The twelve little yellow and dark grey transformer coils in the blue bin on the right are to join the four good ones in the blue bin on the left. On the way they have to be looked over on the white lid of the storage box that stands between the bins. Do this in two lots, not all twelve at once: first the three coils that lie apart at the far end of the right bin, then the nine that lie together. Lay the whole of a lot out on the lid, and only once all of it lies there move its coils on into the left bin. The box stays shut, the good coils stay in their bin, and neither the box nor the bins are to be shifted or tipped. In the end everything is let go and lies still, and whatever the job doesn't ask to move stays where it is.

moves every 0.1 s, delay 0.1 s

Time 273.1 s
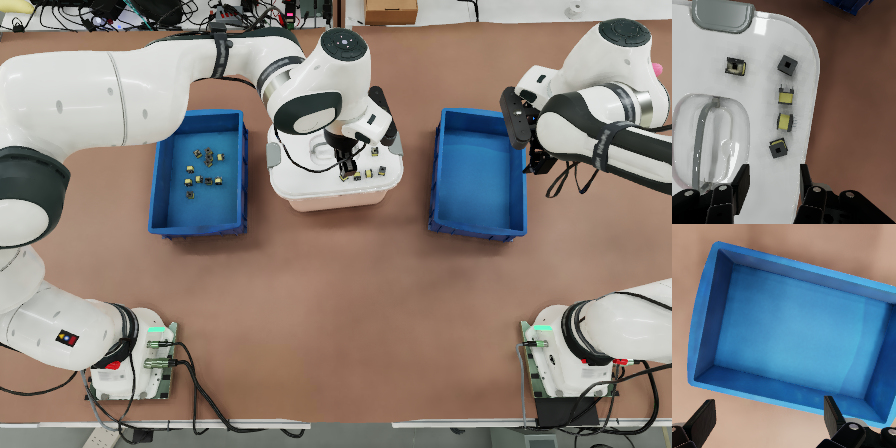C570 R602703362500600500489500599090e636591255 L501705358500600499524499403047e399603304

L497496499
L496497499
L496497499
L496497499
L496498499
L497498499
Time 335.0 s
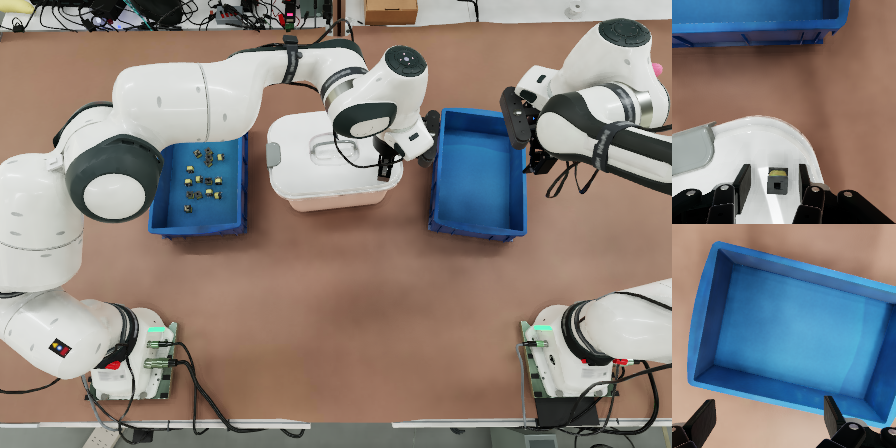C570 R602703362500600500489500599090e636591255 L527719361501600498481498402045e418625318

L494500498503498501500
L494500498503498501500
L494499499502498501500
L495498499
L497498500
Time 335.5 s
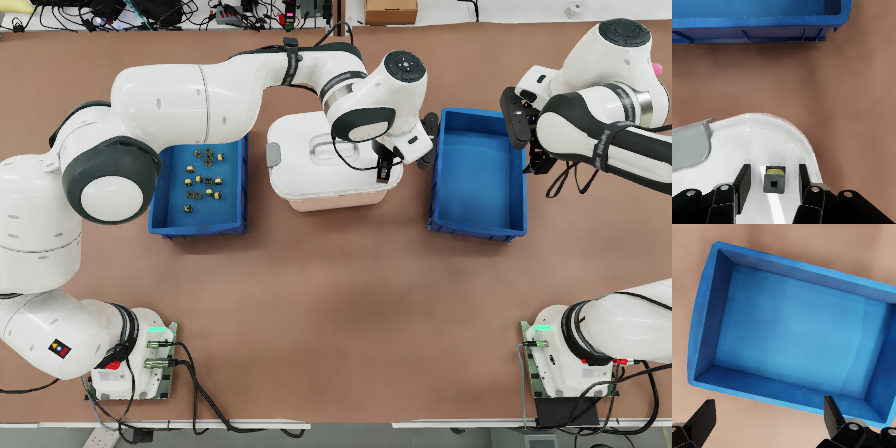C570 R602703362500600500489500599090e636591255 L526719361500600500482500402045e417624317

hold
hold
L502502499
L502502499499500500460
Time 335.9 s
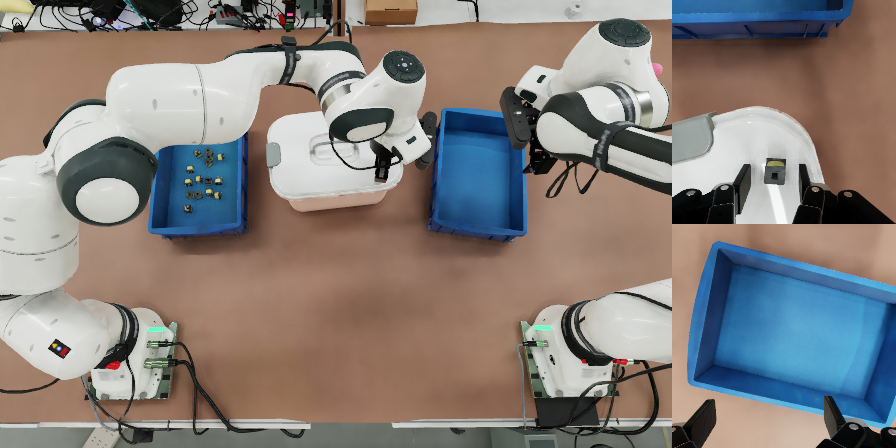C570 R602703362500600500489500599090e636591255 L525718361499600501483501401045e417623316

L503501499499500500460
L503501499499500500460
L503501499499500500474
L502501499499500500485
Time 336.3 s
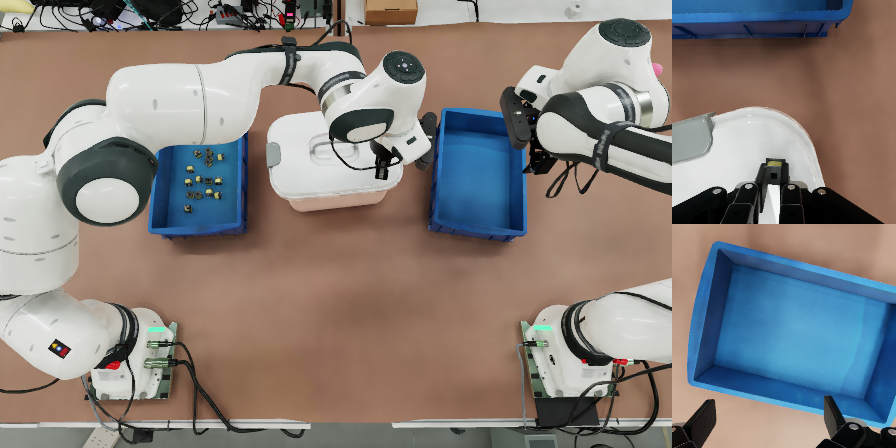C570 R602703362500600500489500599090e636591255 L525719361499600501483501402015e417623316

L502501500499500500485
L502501500499500500485
L502501500
L502501500
L502501500
L502501500
L502501500
L502501500
hold
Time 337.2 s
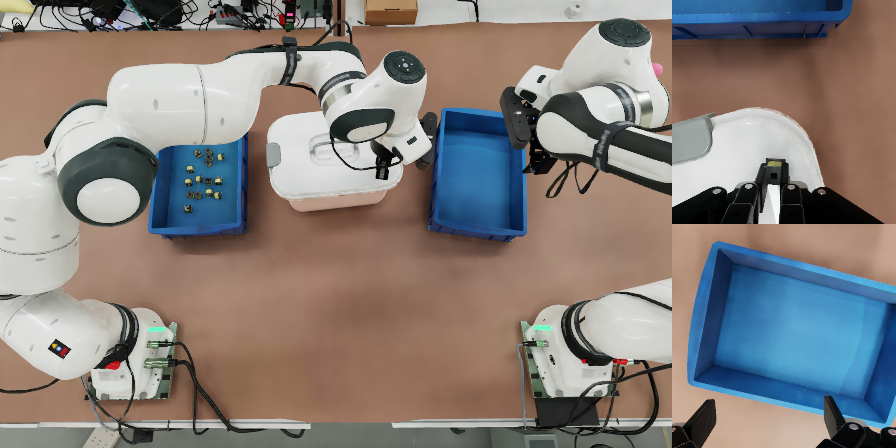C570 R602703362500600500489500599090e636591255 L525719361499600501483500401015e417623316

hold
hold
hold
hold
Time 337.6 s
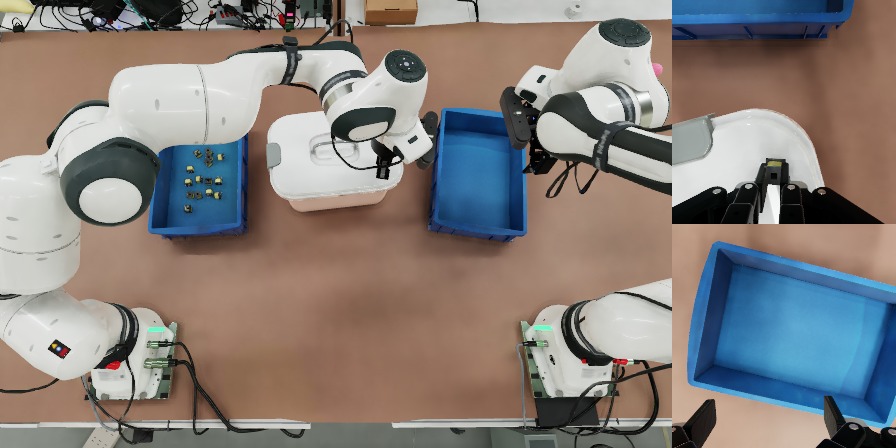C570 R602703362500600500489500599090e636591255 L526719361499600500483500401015e417623317

L498489499
L496478499
L480462498500500500490
L463449497500499500490
L437448496501498500490
L413454494502498501490
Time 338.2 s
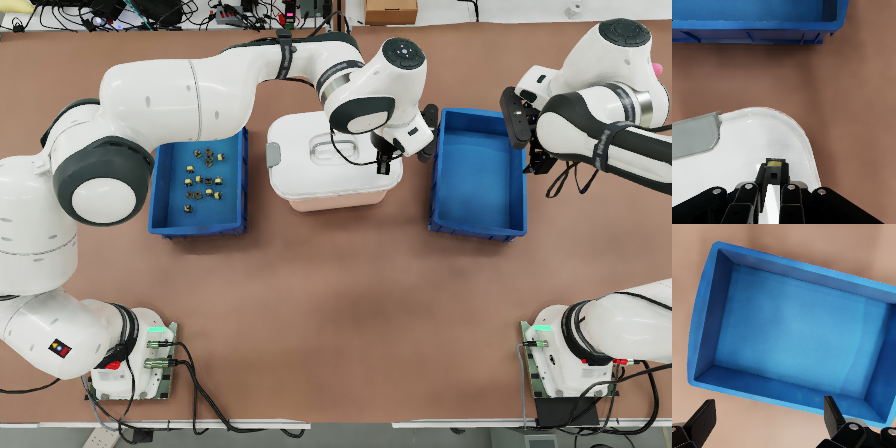C570 R602703362500600500489500599090e636591255 L524712361501600497485498401015e414620315

L393471491503497502490
L384487489504497503490
L381503487505496503490
L381512486506496504490
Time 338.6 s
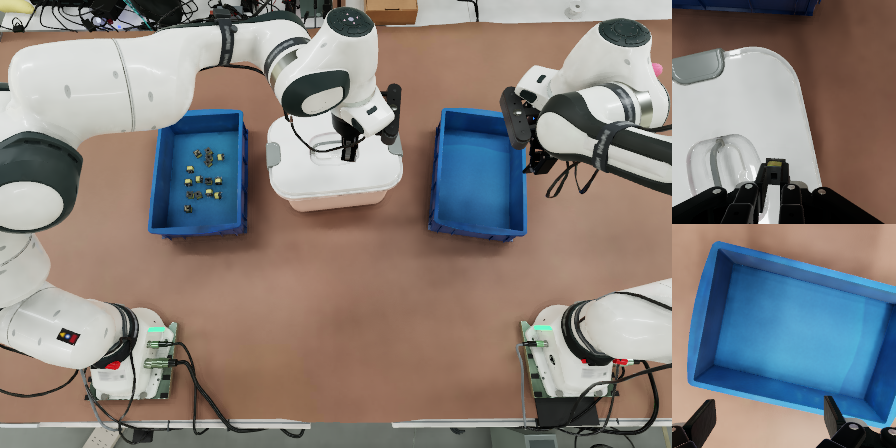C570 R602703362500600500489500599090e636591255 L503701361503600495488495401015e399606307

L384519485506495504490
L385522485506495504490
L387525487506495503490
L388526489507495503490
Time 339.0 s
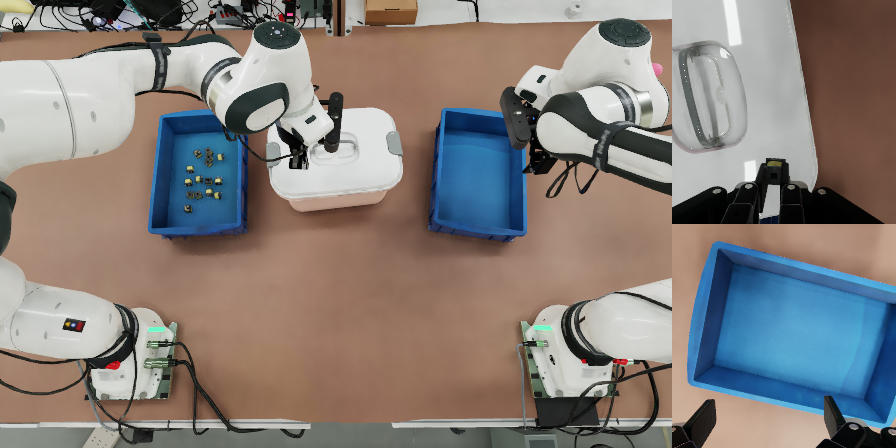C570 R602703362500600500489500599090e636591255 L476706358503600494492494401015e388595291

L389529490507495503490
L391532489507495503490
L394535488506494503490
L396538488505494503490
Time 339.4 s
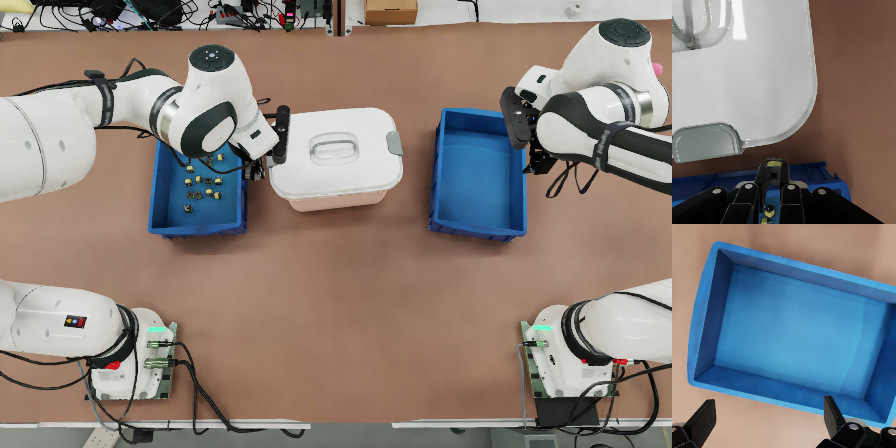C570 R602703362500600500489500599090e636591255 L449715357503600496496496400015e384592277

L399542488505495503490
L403546488504495503490
L410550487504495503490
L417553486503495502490
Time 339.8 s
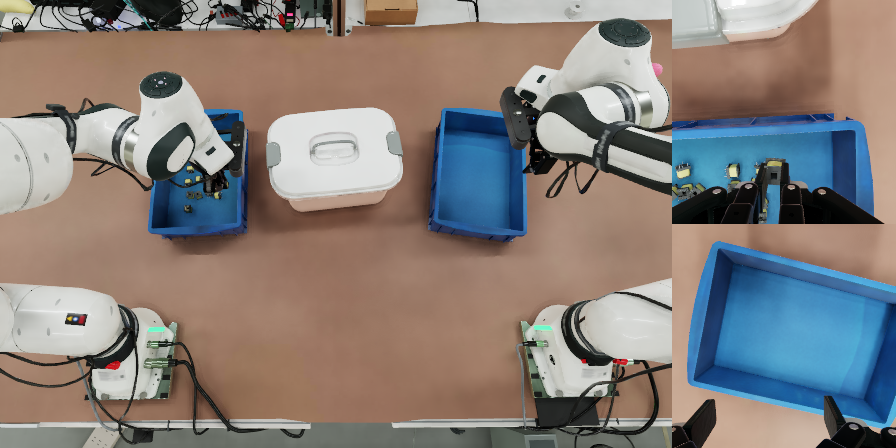C570 R602703362500600500489500599090e636591255 L424728357502600497501497400015e381591273

L432553487503496502490
L445555488502498502490
L462550489
L475544490
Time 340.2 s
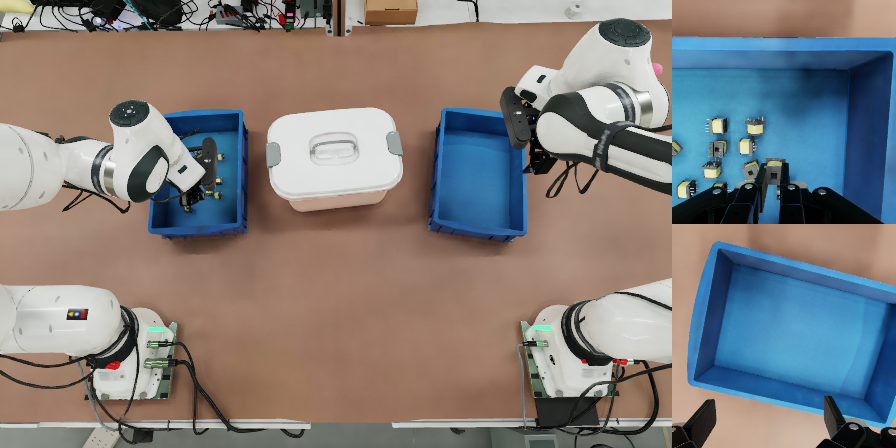C570 R602703362500600500489500599090e636591255 L407742355502600500507500400015e380591278

L484533491
L488523492
L490514493
L490509495
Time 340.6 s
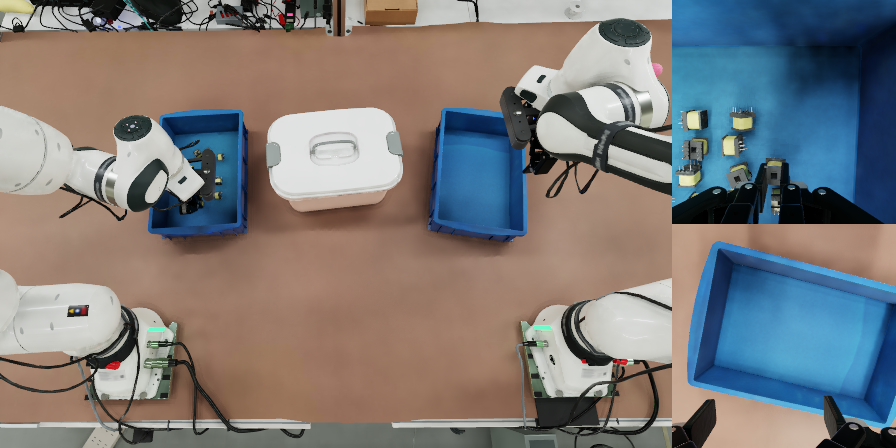C570 R602703362500600500489500599090e636591255 L404751354502600499506499400015e378593289

L490506496
L490505496
L490505495
L490505495
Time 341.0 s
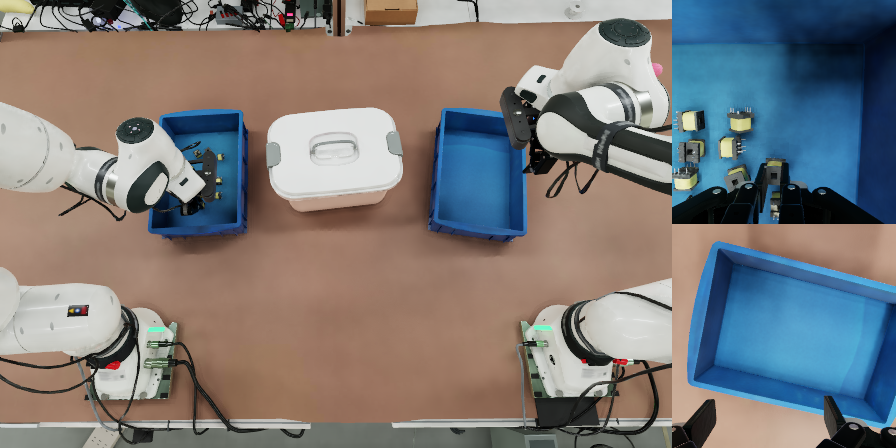C570 R602703362500600500489500599090e636591255 L404753354501600499505499400015e378594292

L491504495
L491504495
L491503495
L491503495
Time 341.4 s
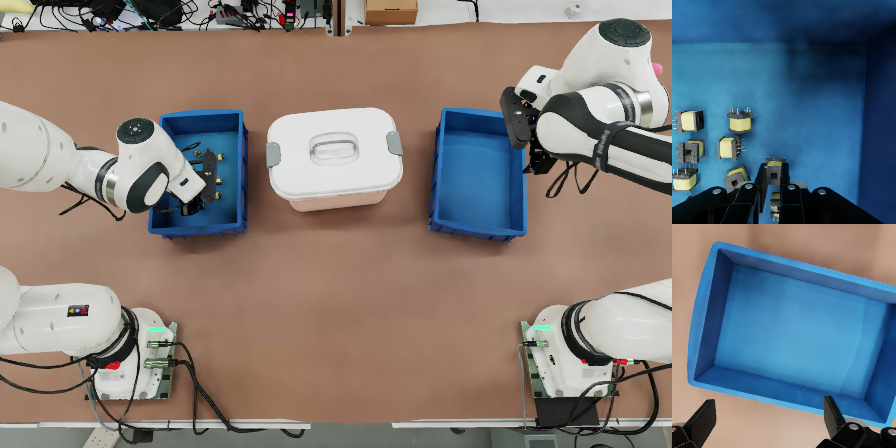C570 R602703362500600500489500599090e636591255 L404753354501600499506499400015e378594292

L491503494501499502519
L493502493500500501519
L496501493500500501519
L498500495500500500509
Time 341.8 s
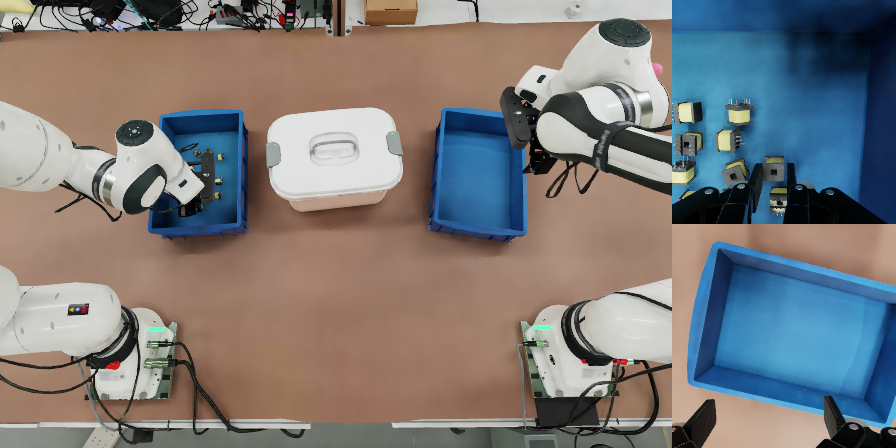C570 R602703362500600500489500599090e636591255 L402754354500600500506500400029e377594293

L499499498
L499498499
L500497500
L500497500
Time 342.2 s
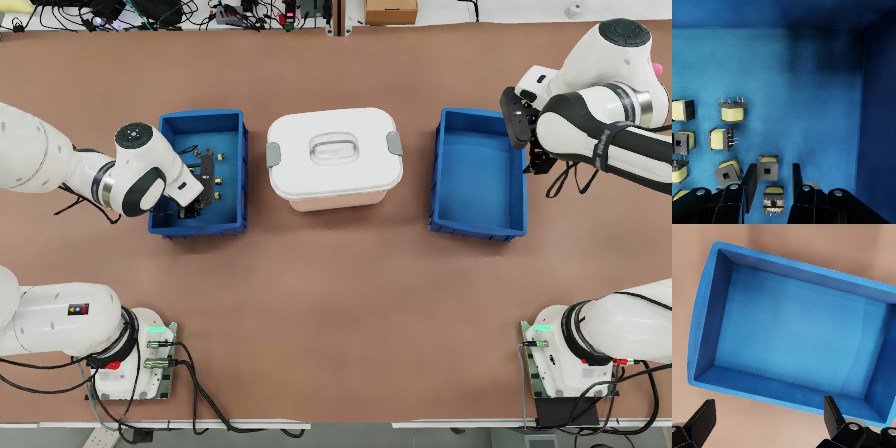C570 R602703362500600500489500599090e636591255 L402754353500600500507499400034e377594293

L500497500
L500497500
L500497500
L500497500
L500497500
L500498500
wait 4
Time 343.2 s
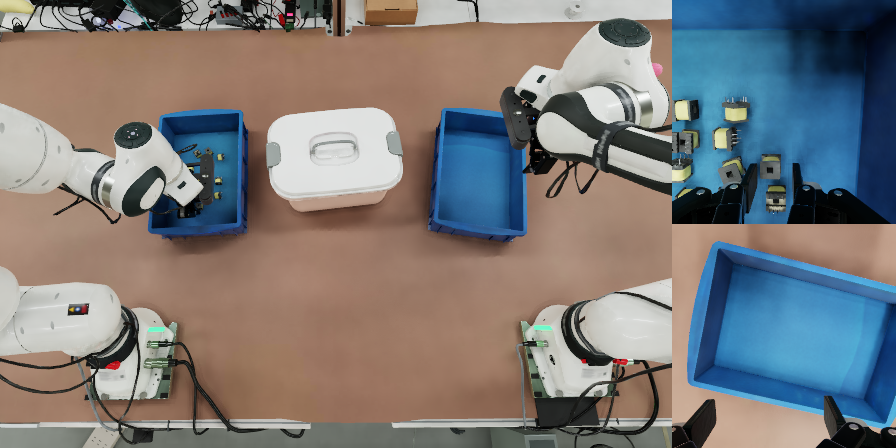C570 R602703362500600500489500599090e636591255 L402754353500600500507500400034e377594292

hold
hold
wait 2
L499487500
L499474500
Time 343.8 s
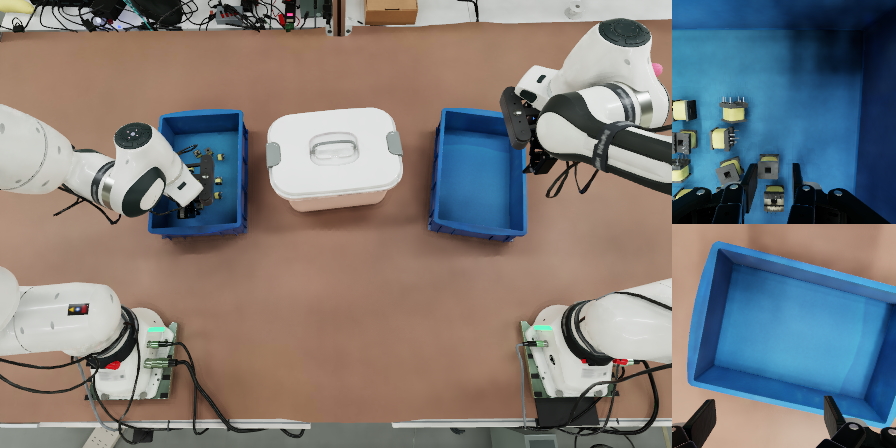C570 R602703362500600500489500599090e636591255 L402754353500600500507500400034e378594291

L499453501
L499435502
L500420503502501502500
L501411503503501501500
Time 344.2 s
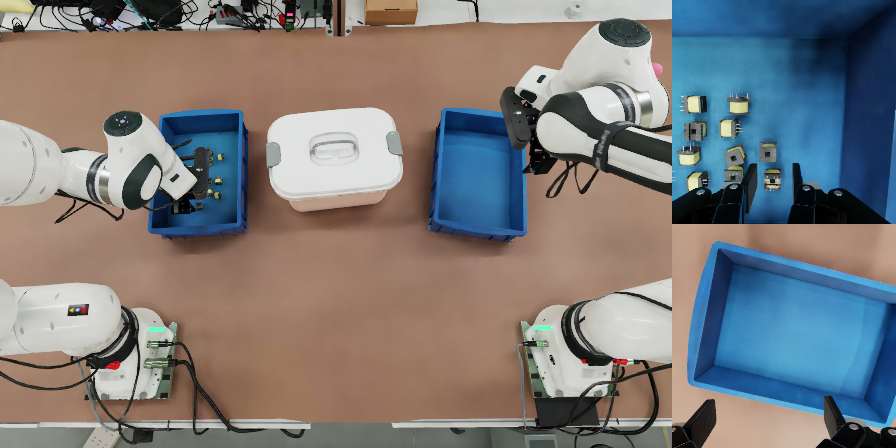C570 R602703362500600500489500599090e636591255 L401743352501600497507497400034e379592278

L502414504503501501500
L502420504
L502437504502500499540
L503451505501500498540
